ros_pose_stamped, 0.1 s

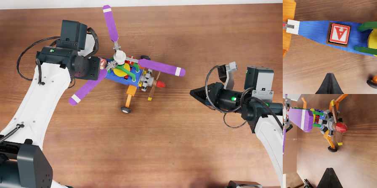R 301 -140 173, 42 76 -49, 0 -54 -84, 0. L 393 179 167, 38 -6 -92, -17 -98 -1, 0. Camera 24 20 904, 36 0 -93, -3 -100 -1
right_pose: {position: {x: 0.3013, y: -0.1402, z: 0.1729}, orientation: {x: -0.858, y: 0.104, z: -0.188, w: 0.467}}
right_gripper: {position: 0.0000}
left_pose: {position: {x: 0.3931, y: 0.1789, z: 0.1669}, orientation: {x: 0.977, y: -0.087, z: 0.193, w: 0.013}}
left_gripper: {position: 0.0000}

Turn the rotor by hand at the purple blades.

right_pose: {position: {x: 0.3013, y: -0.1403, z: 0.1730}, orientation: {x: -0.858, y: 0.104, z: -0.188, w: 0.467}}
left_pose: {position: {x: 0.3626, y: 0.1591, z: 0.1831}, orientation: {x: 0.969, y: -0.120, z: 0.215, w: 0.023}}
